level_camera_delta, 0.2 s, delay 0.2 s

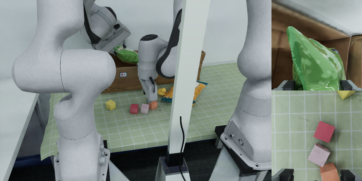R 52 593 848, 0 100 0, -21 0 98, 59. L -87 478 1124, 51 84 19, 79 -54 28, 52. Camera 691, 0 55 83, 100 0 0

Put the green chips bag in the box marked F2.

R489525502500525500501 L508553505496501513499
